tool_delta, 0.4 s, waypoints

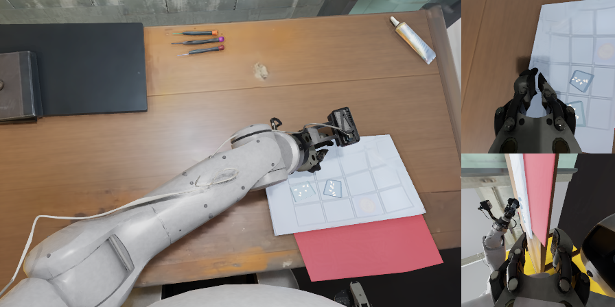R 306 760 -133, -8 42 90, 4 91 -42, 49. L 259 759 162, 69 69 22, 30 1 -95, 0. Camera 788, 7 98 19, 100 -8 0

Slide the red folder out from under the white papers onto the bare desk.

R500508504501500500499 L496500501500499500500
